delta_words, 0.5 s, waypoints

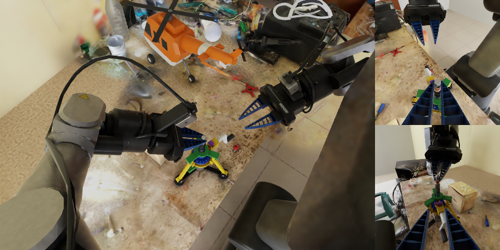R 156 532 302, -87 26 -42, -43 0 90, 26. L 33 527 248, 84 51 17, 23 -5 -97, 10. Camera 733, 0 88 48, 100 0 0

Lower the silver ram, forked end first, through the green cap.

R right 0 tipaway 0 open 1 L right 1 down 7 near 1 tipaway 0 close 10
